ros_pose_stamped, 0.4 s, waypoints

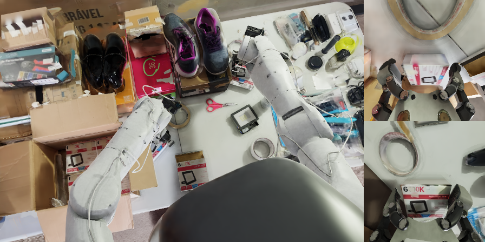R 563 -441 27, 24 -23 -94, -69 -72 0, 120. L 447 3 24, 0 -1 -100, -90 -43 0, 120. Camera 184 26 1061, 25 -12 -96, -42 -91 0
right_pose: {position: {x: 0.5633, y: -0.4407, z: 0.0273}, orientation: {x: 0.914, y: -0.366, z: 0.159, w: 0.064}}
right_gripper: {position: 0.1202}
left_pose: {position: {x: 0.4473, y: 0.0029, z: 0.0237}, orientation: {x: 0.845, y: -0.535, z: 0.003, w: 0.002}}
left_gripper: {position: 0.1202}

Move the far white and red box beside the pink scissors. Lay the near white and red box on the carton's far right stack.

right_pose: {position: {x: 0.5588, y: -0.4378, z: 0.0223}, orientation: {x: 0.913, y: -0.368, z: 0.160, w: 0.067}}
right_gripper: {position: 0.1111}
left_pose: {position: {x: 0.4434, y: 0.0093, z: 0.0144}, orientation: {x: 0.844, y: -0.536, z: 0.001, w: 0.004}}
left_gripper: {position: 0.1107}
